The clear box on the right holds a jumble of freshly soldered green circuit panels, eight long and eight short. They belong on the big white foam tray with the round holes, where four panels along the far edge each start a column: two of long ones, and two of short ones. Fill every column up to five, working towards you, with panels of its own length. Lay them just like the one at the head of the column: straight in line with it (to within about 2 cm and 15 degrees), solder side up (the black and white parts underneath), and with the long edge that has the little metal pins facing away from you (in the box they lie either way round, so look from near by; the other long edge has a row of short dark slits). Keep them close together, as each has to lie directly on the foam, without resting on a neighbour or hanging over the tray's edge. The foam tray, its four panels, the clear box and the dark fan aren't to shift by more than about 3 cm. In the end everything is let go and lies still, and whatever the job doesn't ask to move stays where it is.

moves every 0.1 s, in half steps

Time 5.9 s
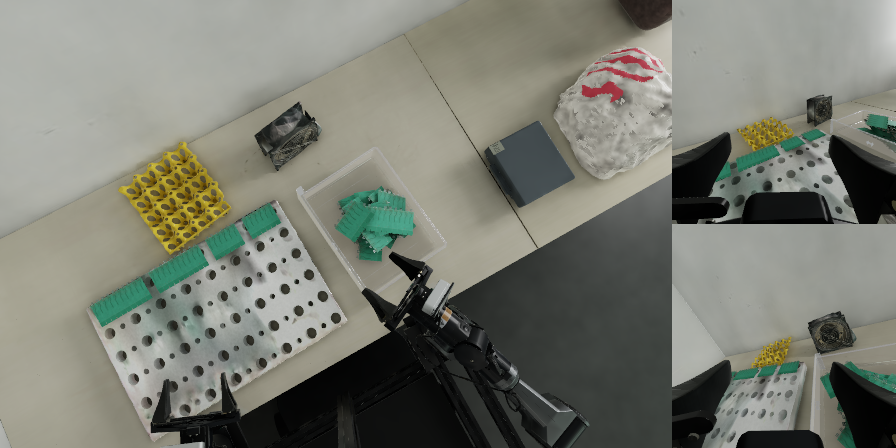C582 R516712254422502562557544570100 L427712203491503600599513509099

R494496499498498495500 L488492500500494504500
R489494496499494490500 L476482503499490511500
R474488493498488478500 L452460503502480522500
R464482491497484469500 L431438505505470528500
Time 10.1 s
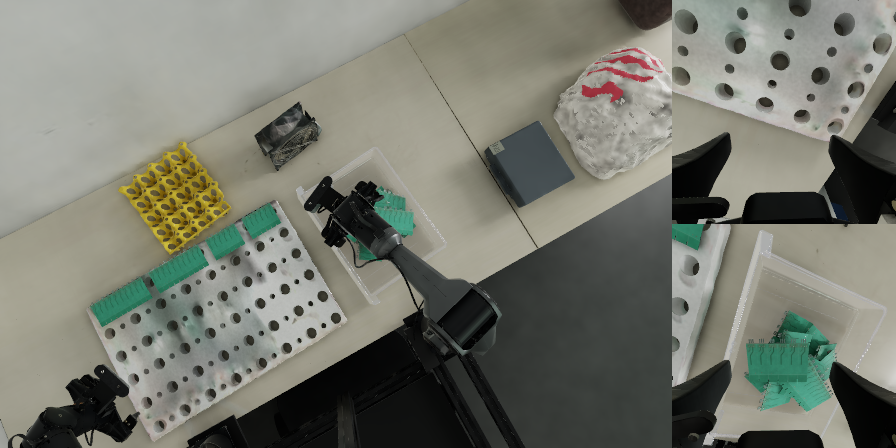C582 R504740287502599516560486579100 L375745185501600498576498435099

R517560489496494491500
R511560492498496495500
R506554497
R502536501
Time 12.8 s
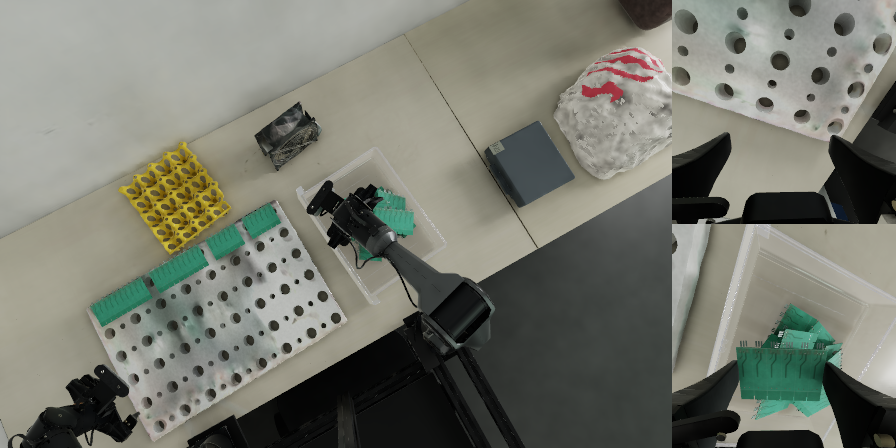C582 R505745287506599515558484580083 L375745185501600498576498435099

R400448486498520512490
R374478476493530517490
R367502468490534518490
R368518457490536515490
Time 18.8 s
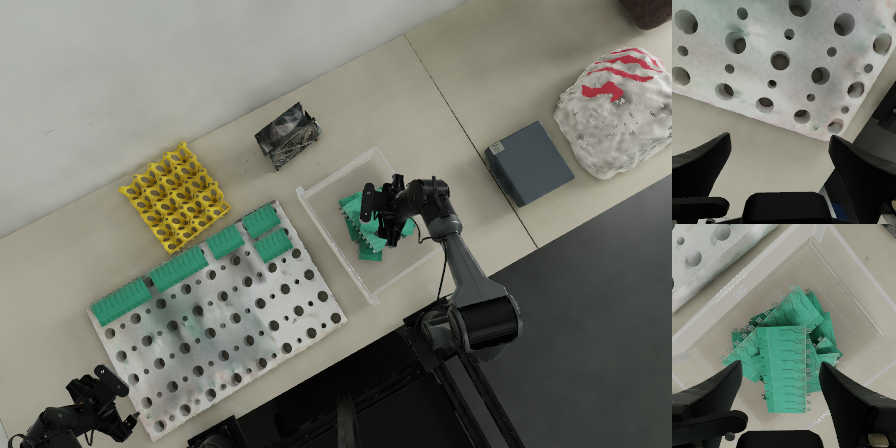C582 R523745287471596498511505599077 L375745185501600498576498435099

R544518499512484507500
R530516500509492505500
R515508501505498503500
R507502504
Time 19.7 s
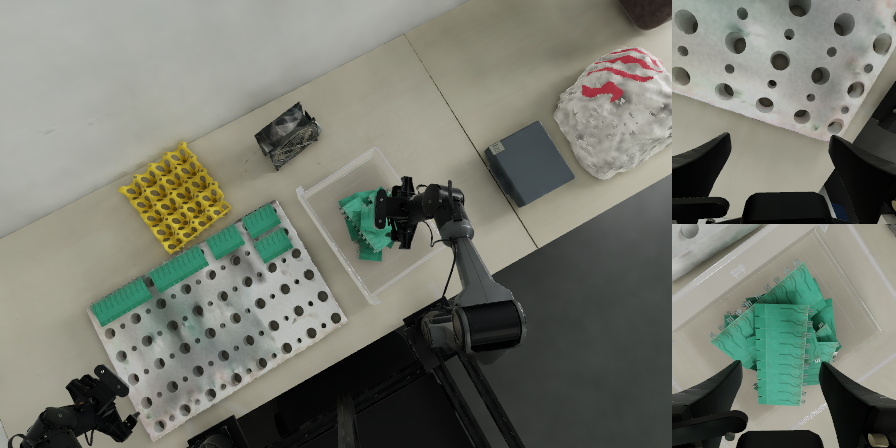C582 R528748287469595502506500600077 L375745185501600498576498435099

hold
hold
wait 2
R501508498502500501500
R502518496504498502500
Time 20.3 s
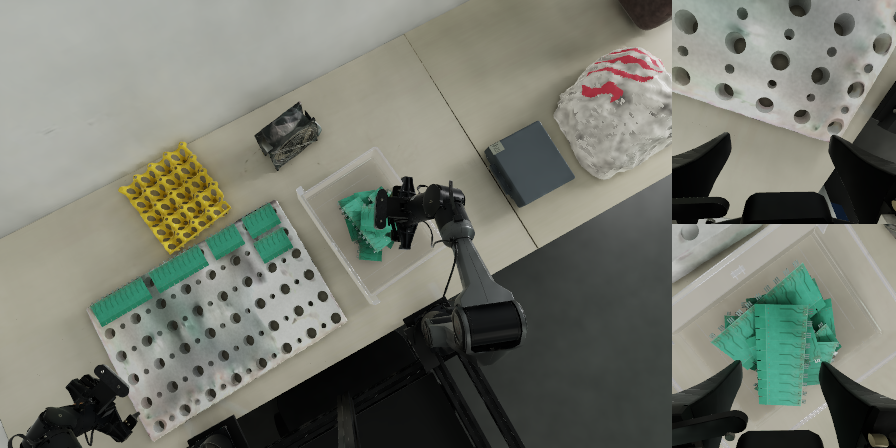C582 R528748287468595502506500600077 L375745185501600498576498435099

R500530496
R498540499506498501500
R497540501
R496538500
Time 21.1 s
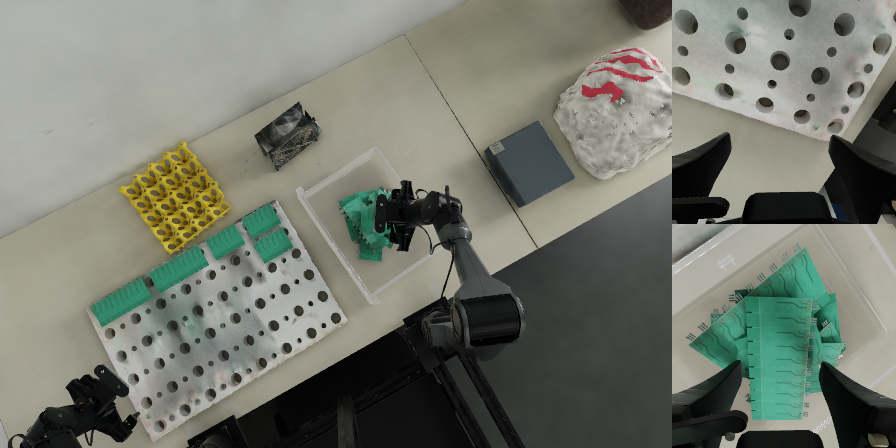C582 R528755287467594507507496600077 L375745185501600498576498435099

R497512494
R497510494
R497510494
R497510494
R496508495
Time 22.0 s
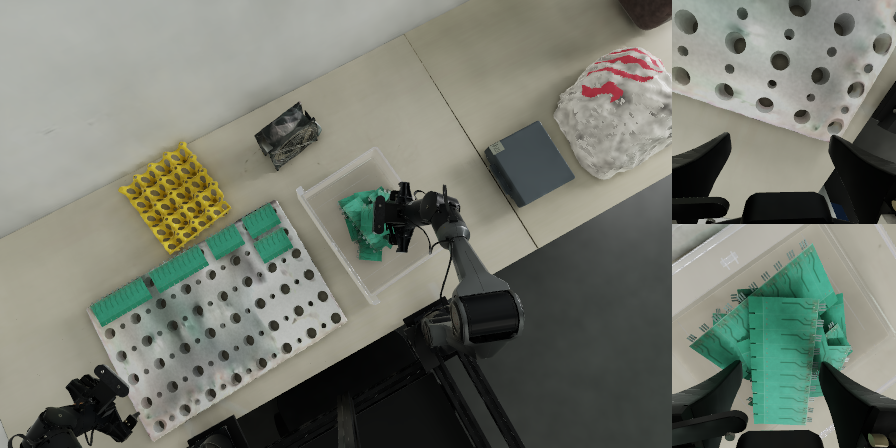C582 R527756286467594505506497600077 L375745185501600498576498435099

hold
R500500500500500500473
R500500500500500500473
R500500500500500500486
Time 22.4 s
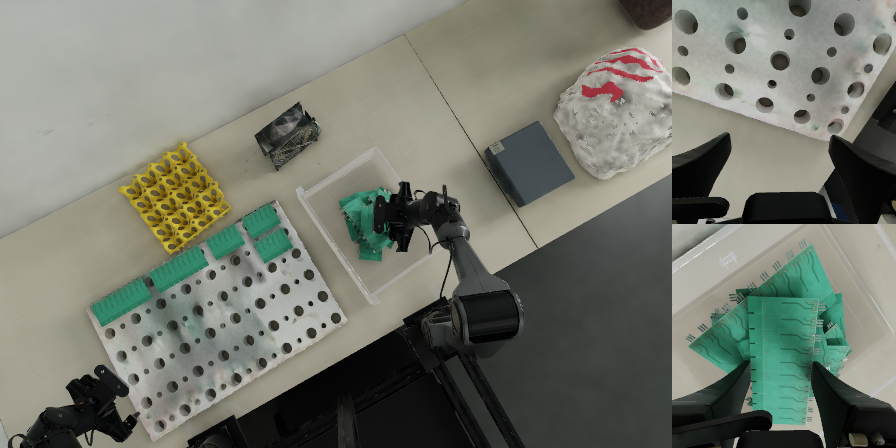C582 R527756287467594505506497600060 L375745185501600498576498435099

R500500500500500500492
R500498500500500500492
R500500500500500500492
R498488499500500500460
R498476499
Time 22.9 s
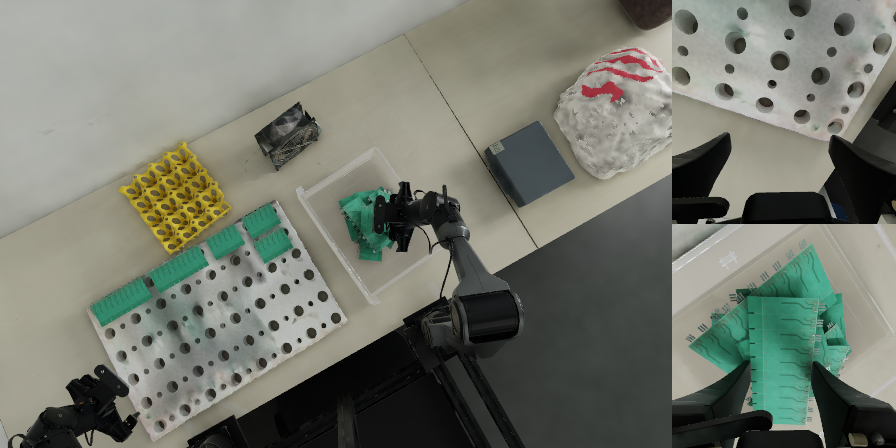C582 R527756287467594505506497600060 L375745185501600498576498435099

R488446493
R480416491
R447400484499494497490
R420400479497488494490
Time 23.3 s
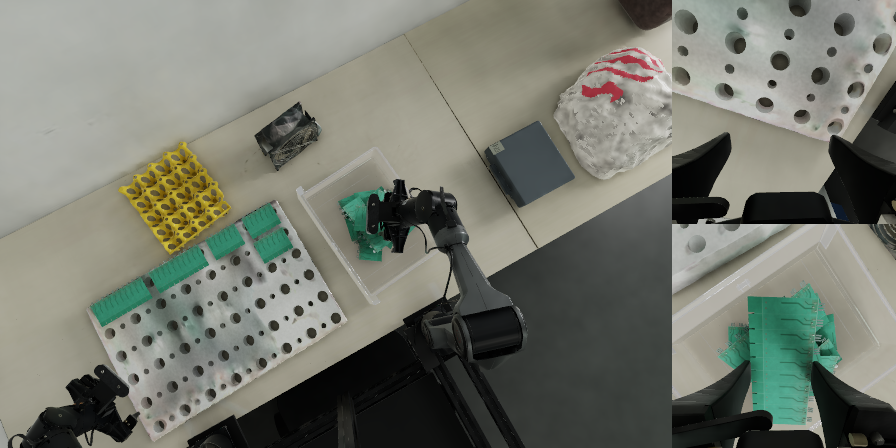C582 R521745285467594503503498600060 L375745185501600498576498435099

R390424476496482491490
R376448477496480486490
R366474470499480486490
R363490463499480486490
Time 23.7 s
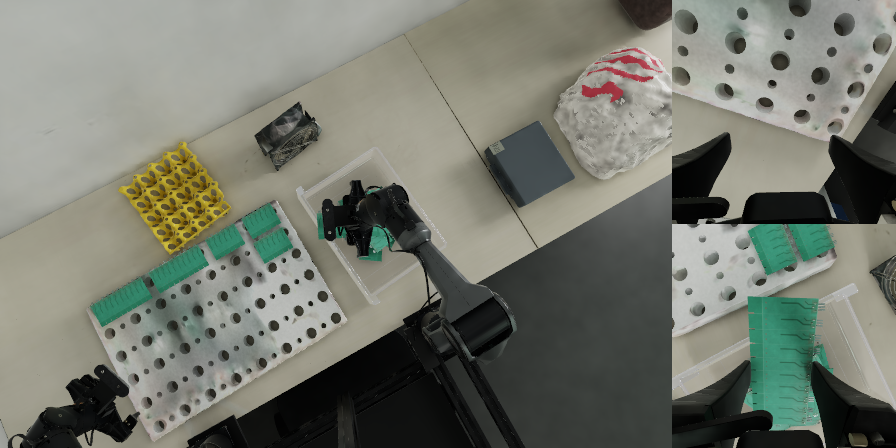C582 R499738280473596497489500599060 L375745185501600498576498435099

R363498450501480487490
R365502442502480488490
R372506430504482489490
R376508423506482489490
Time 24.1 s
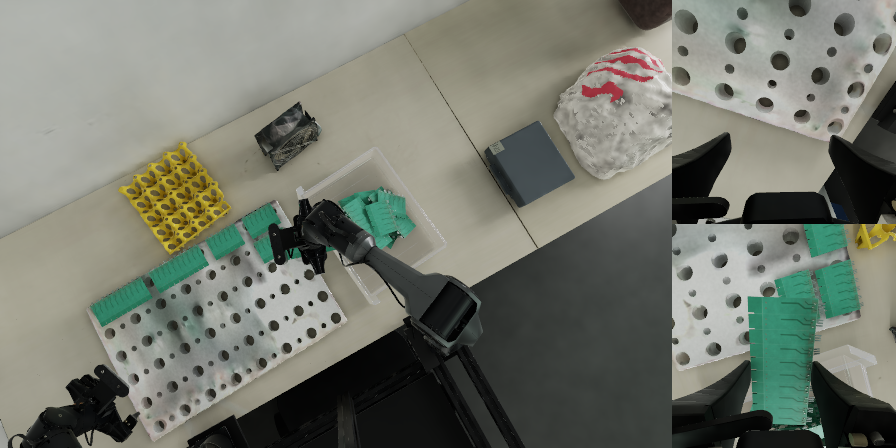C582 R478739271479598494477501597060 L375745185501600498576498435099

R383510413507484492490
R389512407508484493490
R399512397509486496490
R405514391509486496490
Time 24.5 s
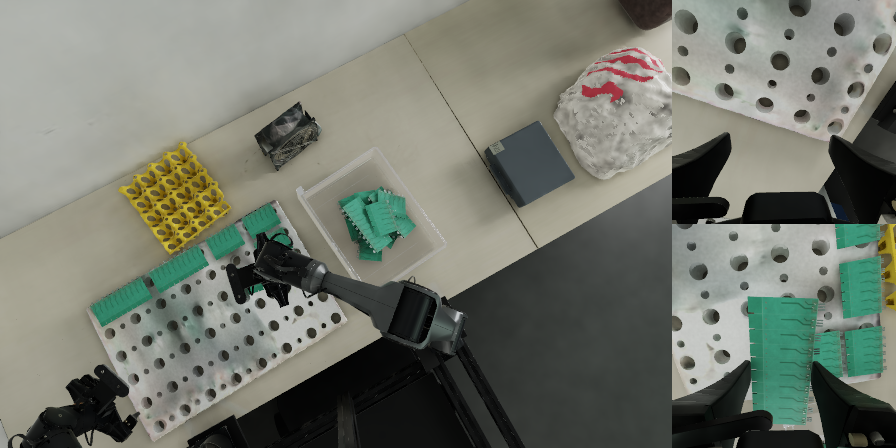C582 R457743251485599495465499594060 L375745185501600498576498435099

R413514384510486499490
R418514380510488499490
R428516374509488500490
R434518370508488502490
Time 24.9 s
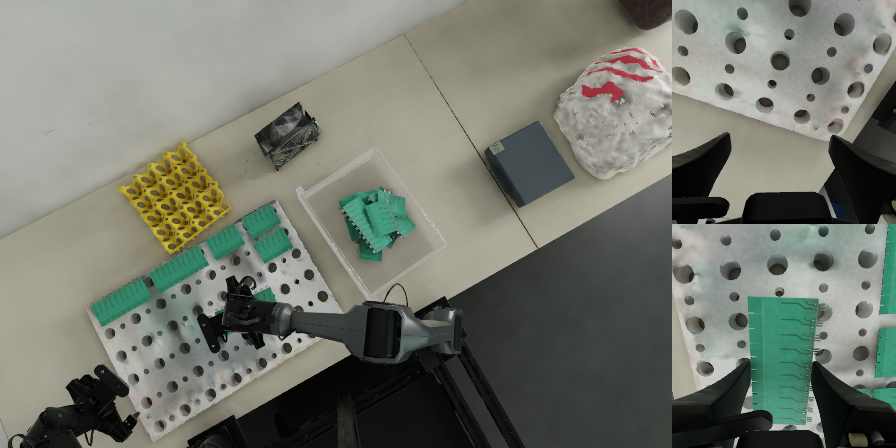C582 R443748229487599497456496590060 L375745185501600498576498435099

R445520367508490502490
R451522366510490503490
R457528383507492504490
R462532404505494503490
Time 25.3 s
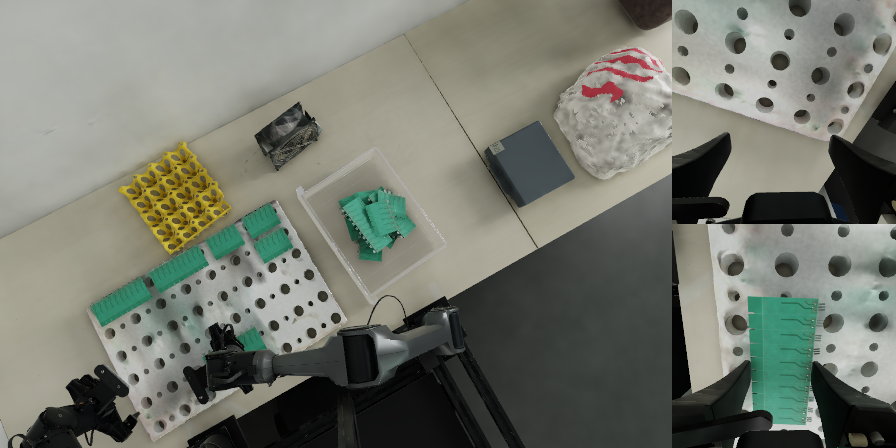C582 R436755205487599499449494586060 L375745185501600498576498435099

R467536441504498500490
R469538469
R479526493505504498490
R486512504
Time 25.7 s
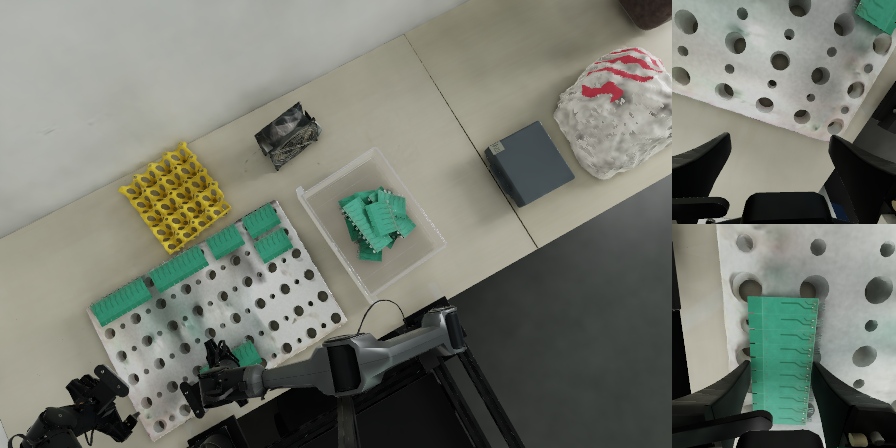C582 R432763199489599500448494585060 L375745185501600498576498435099

R492496507
R493488505
R493486505
R493486505
R493486505
R493486505
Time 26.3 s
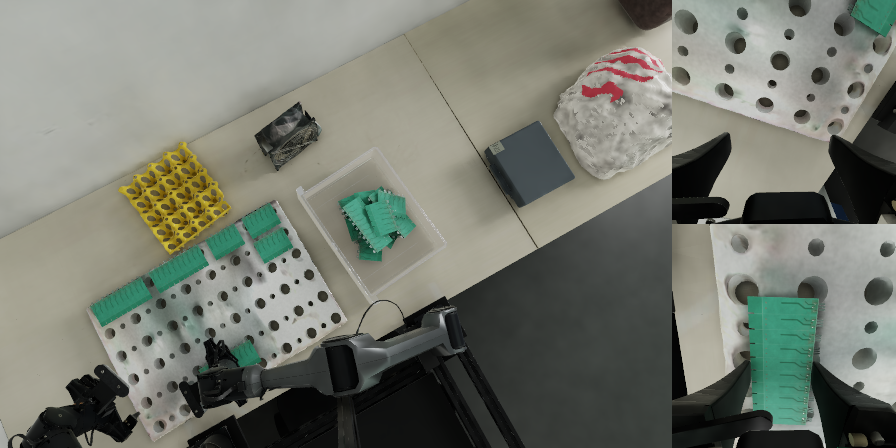C582 R432764199489599501449493586060 L375745185501600498576498435099

R494490506
R498492504
R499494502
R499496502
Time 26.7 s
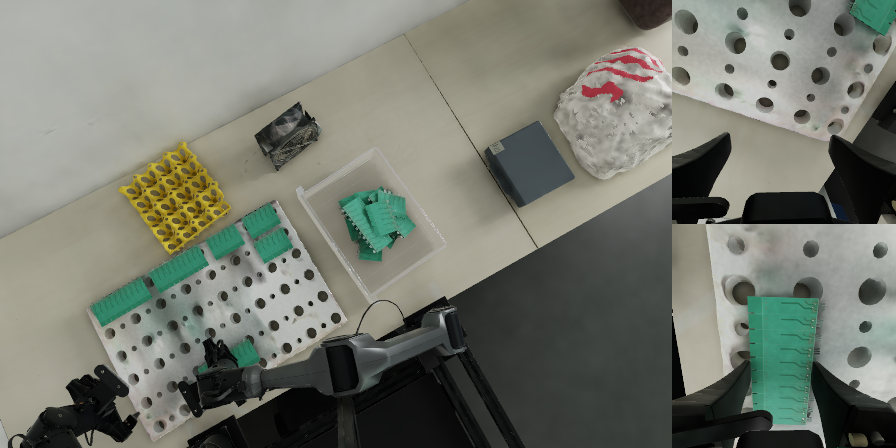C582 R431763200488599502449492586060 L375745185501600498576498435099

R497496501
R498496499
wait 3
R500504500
R499510502
R500510500
R502510501
R502510501501500498514
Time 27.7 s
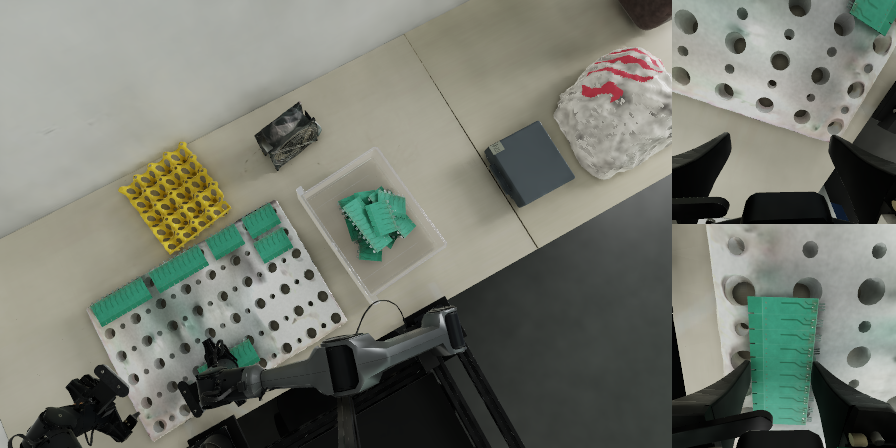C582 R431763200488599502449492586060 L375745185501600498576498435099

R502510501501500498510
R502510501501500498507
R502510501
R502508501
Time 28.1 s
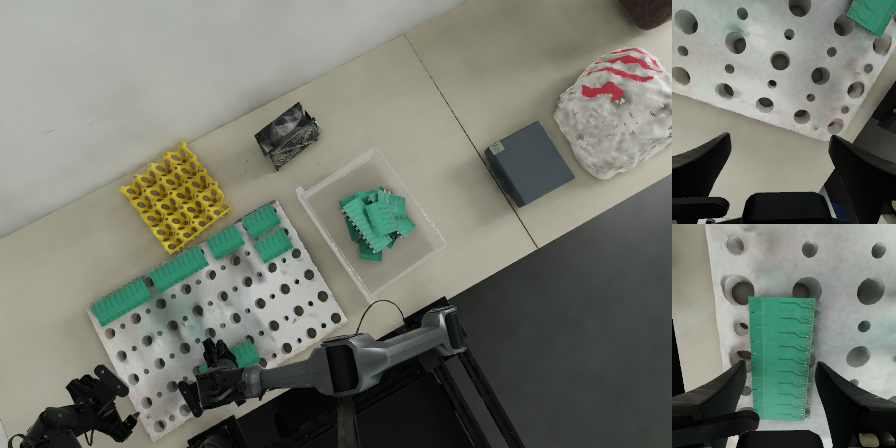C582 R431763200488599502449492586069 L375745185501600498576498435099

R502508501
R504492502499500502500
R506476506497500505500
R518460530497508505500
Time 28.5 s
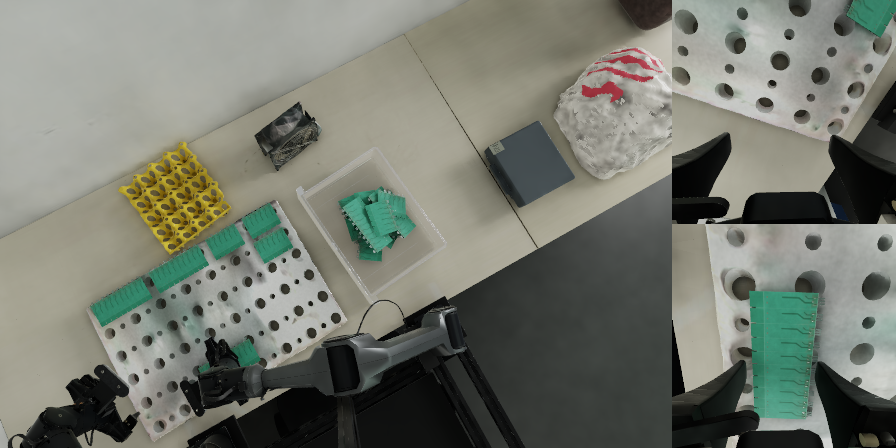C582 R433763200489599503449492586069 L375745185501600498576498435099

R526444553495514504500
R530448592491538500500 L510502510499502502493
R532460620488558498500 L522504519501504503493
R539472633484572496510 L545506534501508503489
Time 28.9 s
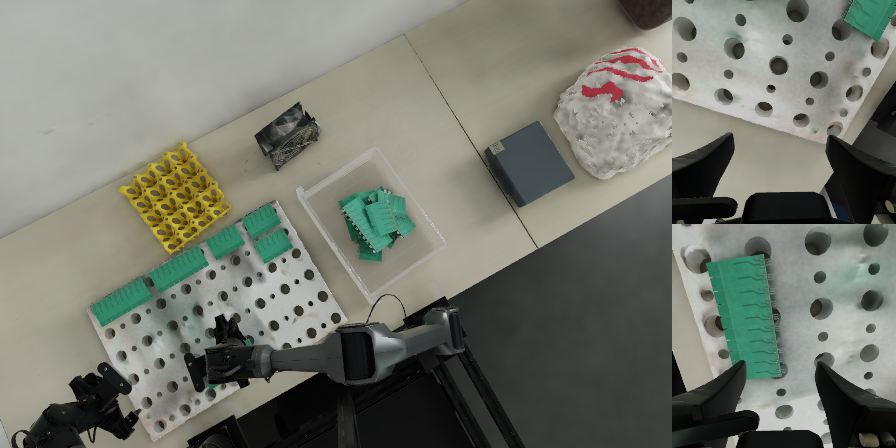C582 R438756215490599502468495595071 L378745186501600498575497434091

R546476632482578495510 L562508545502510505492
R550478625480580496515 L586510554503514506489
R554476621480582496511 L602512556505516507492
R563478614480584496515 L612514546505518507500
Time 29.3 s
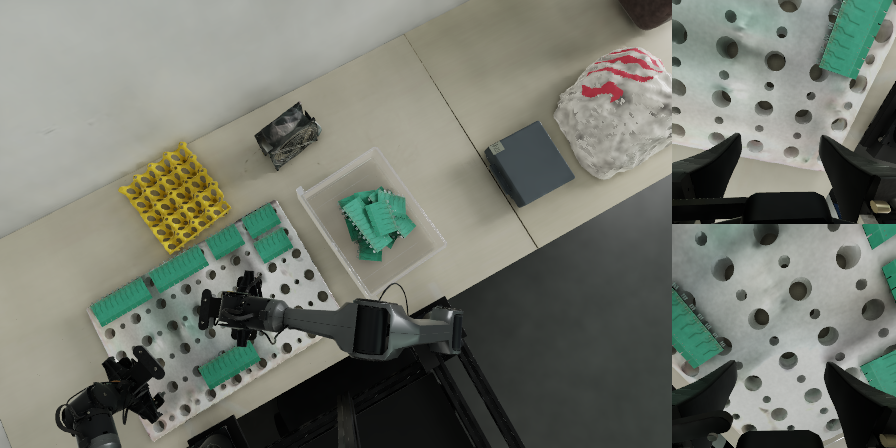C582 R446753236493600497513503599091 L393747195500600498568499427078

R567478610481584497511 L614514538507518508500
R575478605481586497505 L613514523508518507500
R578478602480588496500 L611516513509518505500
R584480596479590497500 L600516500509518505500
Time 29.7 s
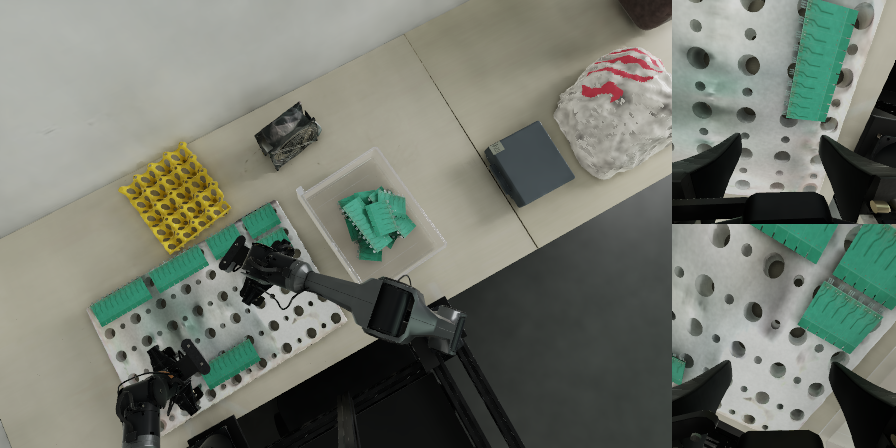C582 R456751252493600493553510584098 L410749199498600500560501420078

R588480589479592497500 L591514493509516505500
R592480582479594497500 L571512491510514503500
R595480577478594499500 L558510491508510502500
R598482570478596499500 L539506492508508502500
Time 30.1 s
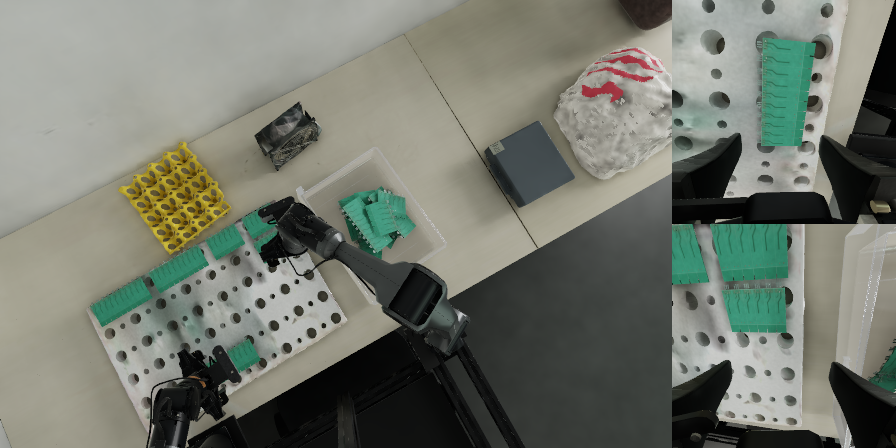C582 R473748269489599487591515538098 L425752196497600503552504415078

R601482565476598498500 L526504494506506501500
R603484557475598500500 L513502498506504501500
R605484549475598500500 L504502500
R606488540475598500500
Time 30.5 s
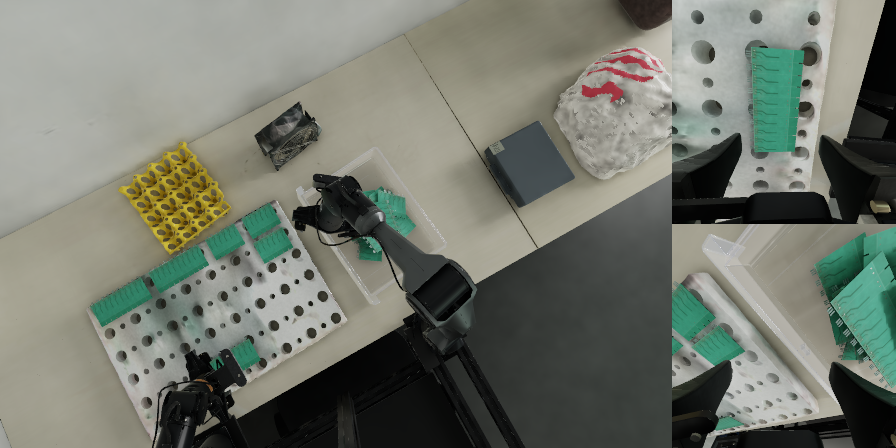C582 R490746280482597483597515482098 L427752195497600504551505414078

R604488535474598502500
R605492528474598502500
R605492526473598503500
R597498519475592504500
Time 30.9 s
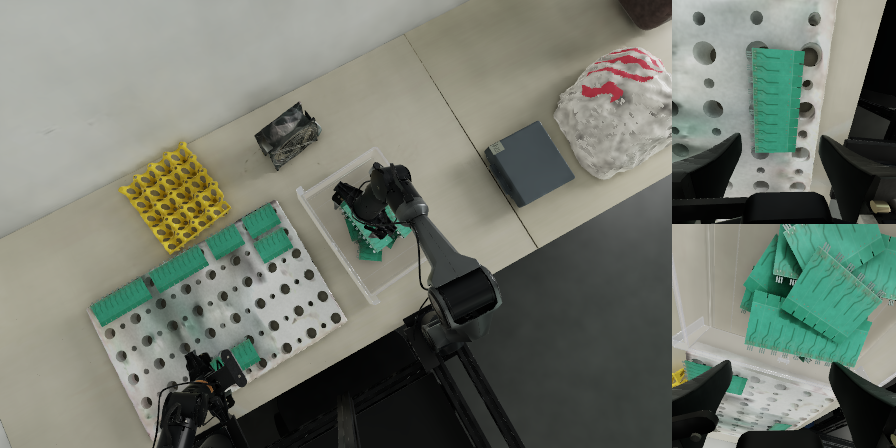C582 R509746286473595483573508432098 L428752195497600505551506414078

R590500515477586505500
R575506514481570506500
R565510515485558506500
R546510516493536505500
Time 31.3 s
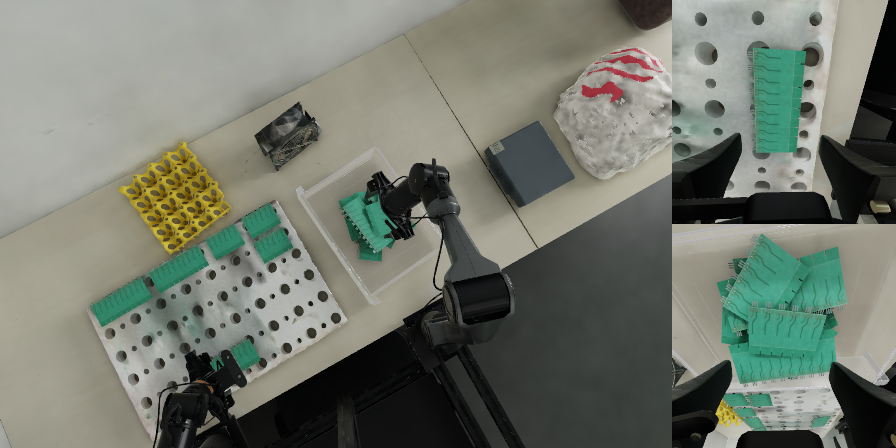C582 R522747289466593485542500409098 L427752196497600506550507414078

R531510515495522504500
R514506508498512504500
R505506503498506504500
R501504498
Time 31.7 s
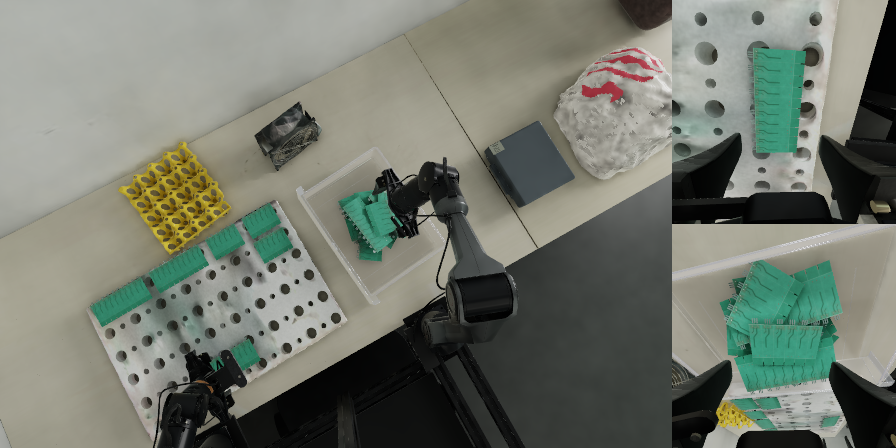C582 R524748290464593487536500407098 L427752196497600506550507414078

R501504498
R501504498
hold
hold
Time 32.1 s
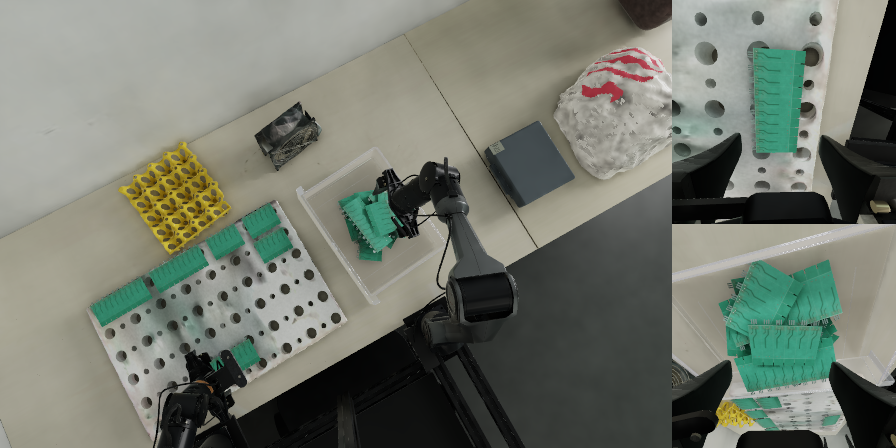C582 R525748290464592486535500406098 L427752196497600506550507414078

hold
hold
hold
hold
R502504496501500494500 L502506505
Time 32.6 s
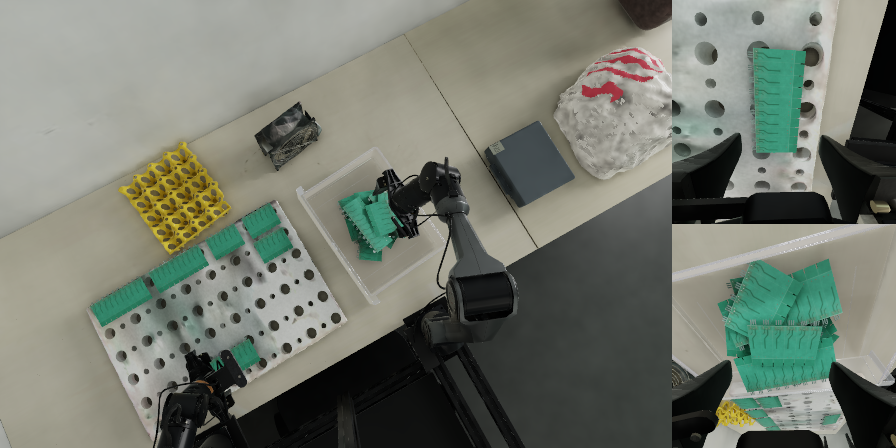C582 R525748290463592486535500406098 L427752196497600506550507414078

R503508495501500487500 L504514509498500499500
R507512492504500477500 L507530513
R508516490506500469500 L506544515
R508516493511500463500 L505548512496498500500
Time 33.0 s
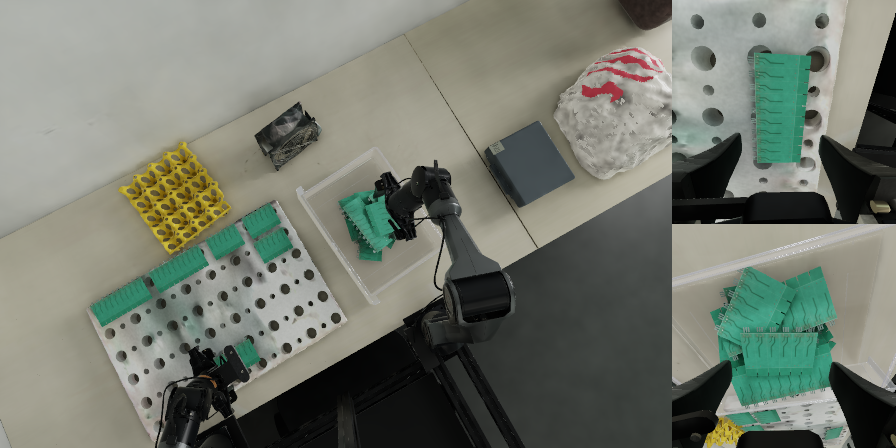C582 R525752289474596487534496406098 L428757198497600506550507414078

R509514500517500461500 L501548510
R506512506519500465500 L502540505
R502512508521498470500 L501534503
R500516509518498480500 L500524500
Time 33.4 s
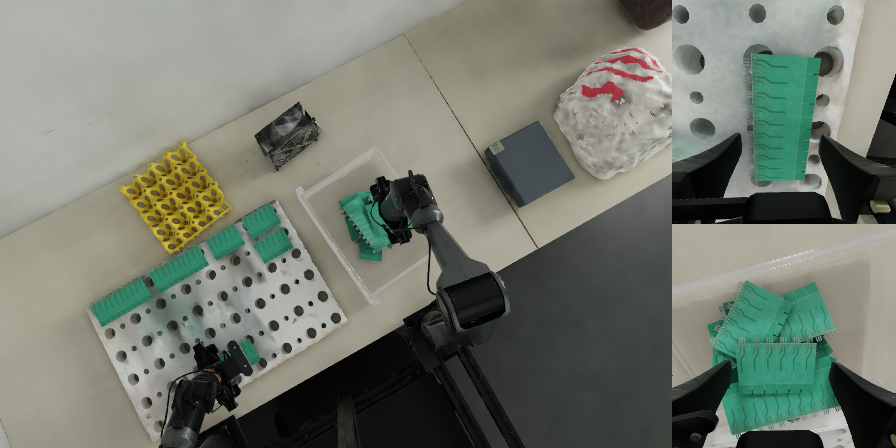C582 R526755288492600494534497406098 L429763199497600505551506414078

R495518509515498485500 L498518499
R496512507511498492500 L498512499
R495510504507498495500 L499508497
R499506502 L499506497
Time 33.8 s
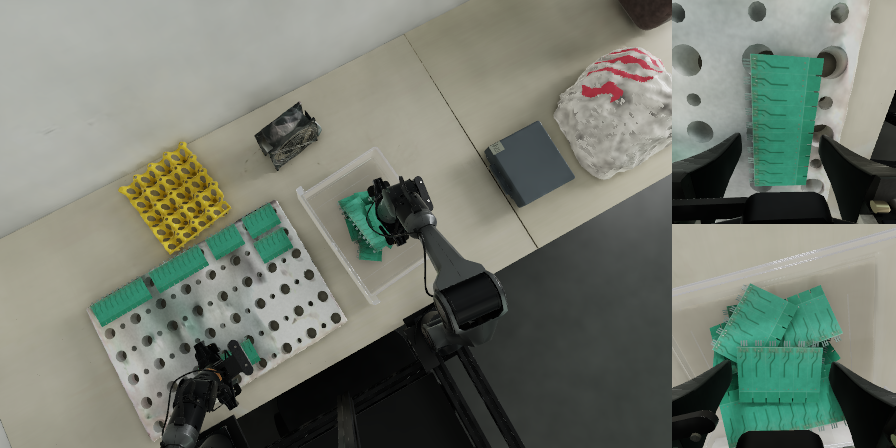C582 R526757289496600499534500406098 L429764199497600506551507414078

L499506497
L497506496
L499504497
hold
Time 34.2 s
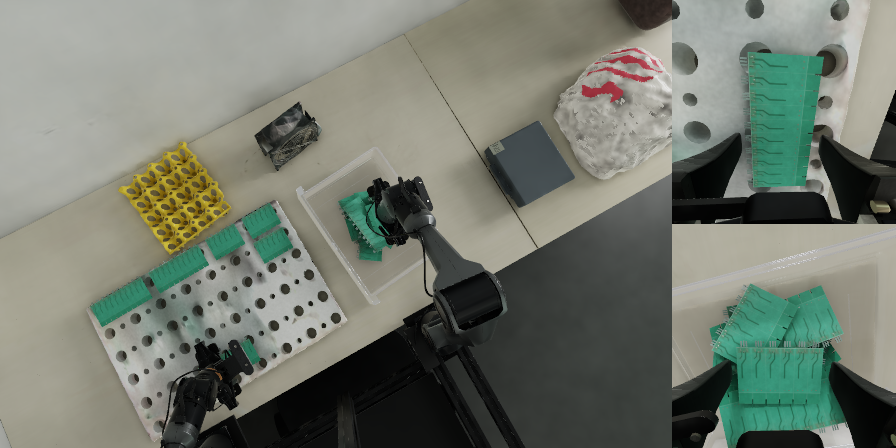C582 R526758289497600500534501406098 L429764199497600505551506414078

hold
hold
hold
hold
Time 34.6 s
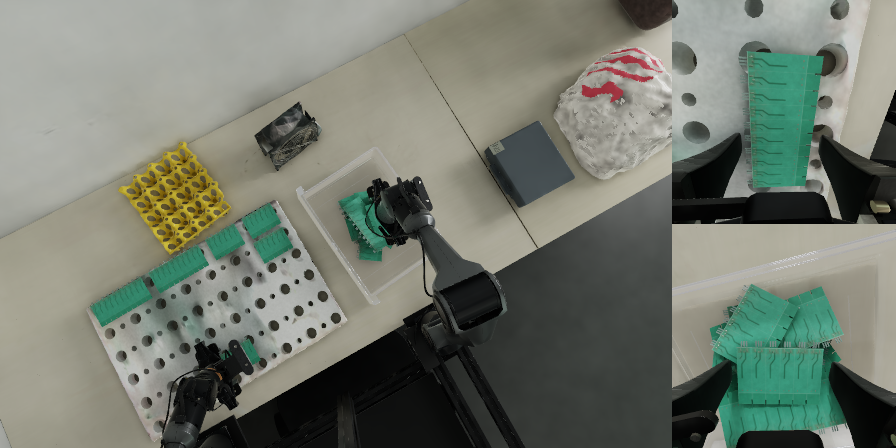C582 R526758289497600500535501406098 L428764199497600504551505414078

hold
R500500500500500500476 L500500500500500500473
R500500500500500500476 L500500500500500500473
R500500500500500500488 L500500500500500500487
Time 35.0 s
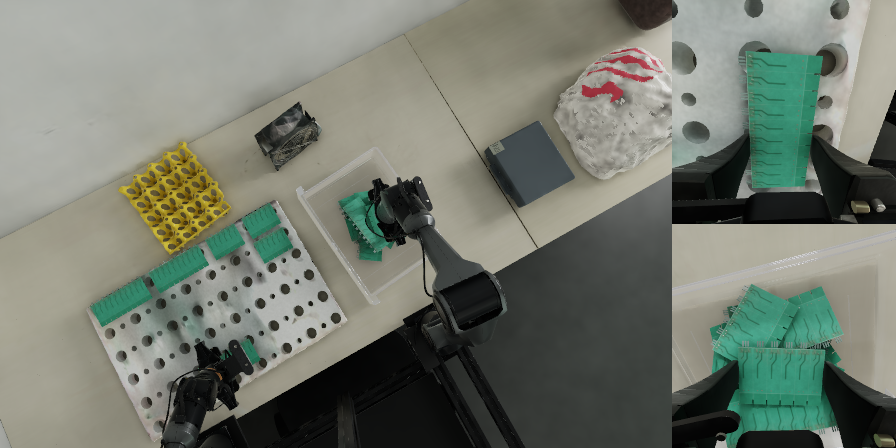C582 R526758289497600500535501406083 L428764199497600504551505414060

R500500500500500500492 L500500500500500500492
R500500500500500500492 L500500500500500500492
R500500500500500500492 L500500500500500500492
R498488499 L500490500
R497478501500500500460 L498480499
R487450499 L486458508
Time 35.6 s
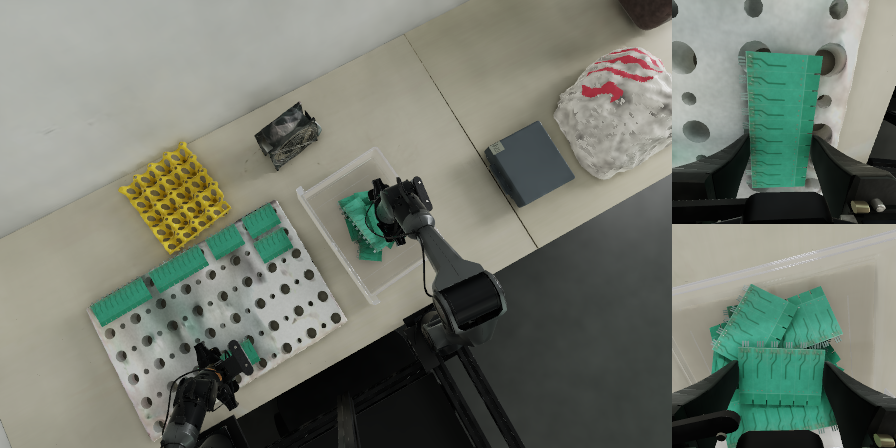C582 R525757289498600499535500406083 L428763199497600504551505414060

R474422497 L473436520500500500460
R436420504505476498490 L441434550
R406432510508454498490 L415442572
R383454513511434497490 L394458581
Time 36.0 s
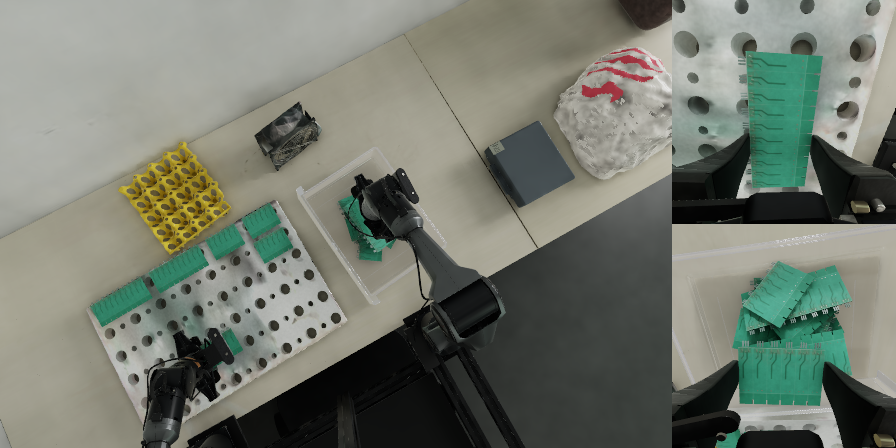C582 R514746290498600503548503413083 L417754208495600505551507414060

R376474509511424497490 L383474575
R375488502510422494490 L373486560
R375494495510422494490 L367492550
R375498486513422493490 L364500535
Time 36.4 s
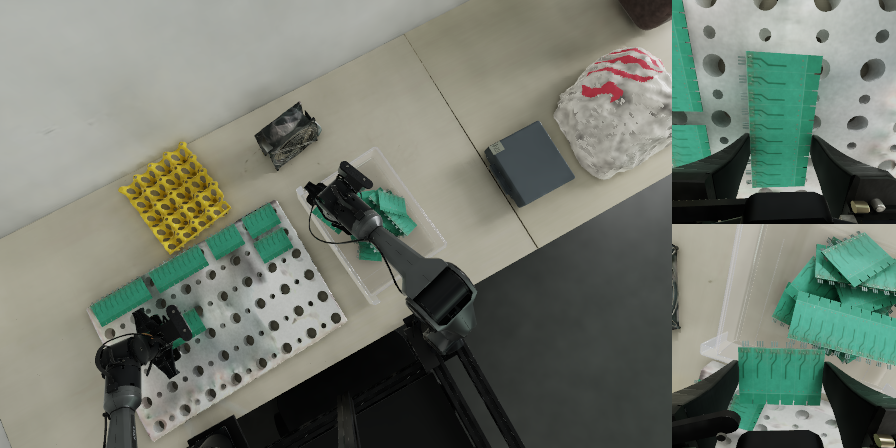C582 R492745290498600507581506442083 L395753218496600504551506414059

R375500479512424495490 L361504524
R376502468514424496490 L377512512501502498490
R377504462514426496490 L392518505
R381506455514428496490 L429530504
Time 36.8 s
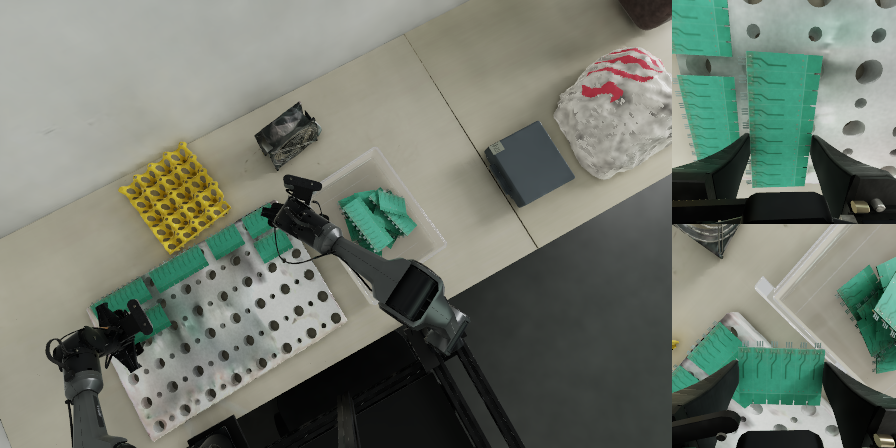C582 R474748285497599512597506476083 L376756220496600503551505414059

R381508451514430496490 L457538508
R384510441513430498490 L478530511
R386512433513432498490 L487518516507500499490
R392514427514434499490 L492504514507500499490
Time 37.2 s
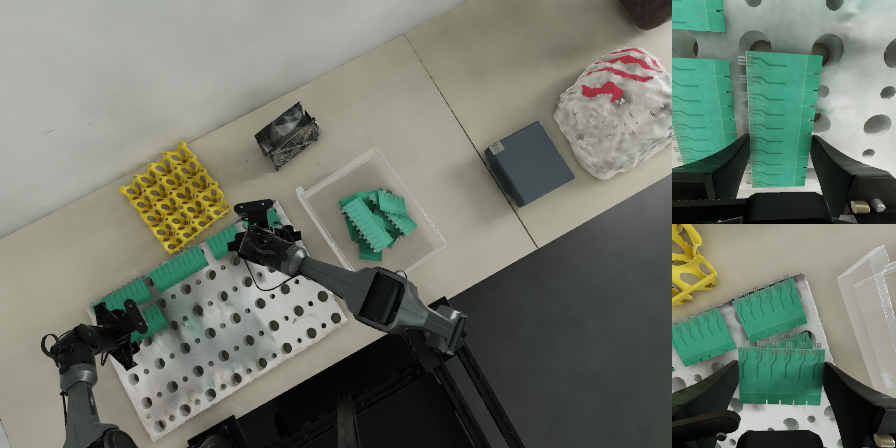C582 R452752273493598516598503521083 L371763220498600502550503414059

R395516422514436499490 L494496511
R409522429512448500490 L496494507
R419526440509458500490 L496494507
R442532464506476501490 L496494507
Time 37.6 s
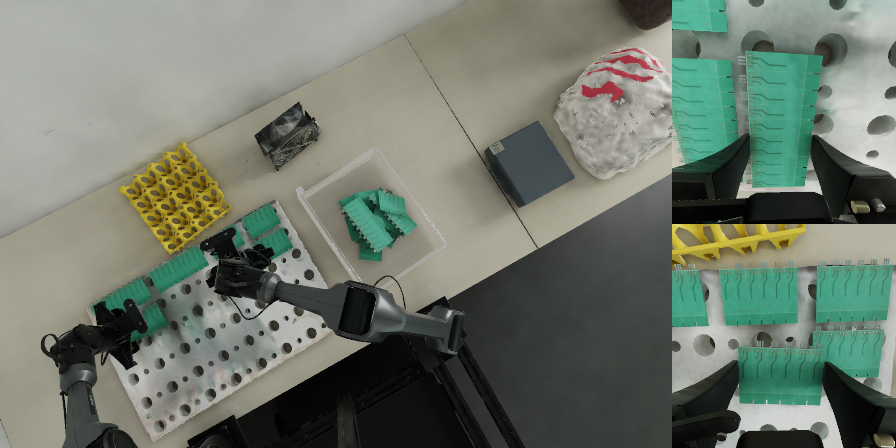C582 R438759260491598519588499548083 L371763221498600503550504414059

R456534485505488503490 L496494507
R472524501504496505490 L497494505
R480510507 L498494504
R484496507 L499496502
